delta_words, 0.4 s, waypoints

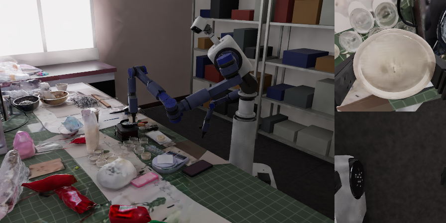R 316 1107 2440, -23 97 6, 18 -2 98, 82. L -203 663 1697, 1 100 -1, -18 1 98, 56. Base. Head 26 61. Camera 839, 0 34 94, 100 0 0

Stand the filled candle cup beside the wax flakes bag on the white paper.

R right 0 close 1 L right 53 up 44 away 49 cw 8 close 12 B500500500 E500499
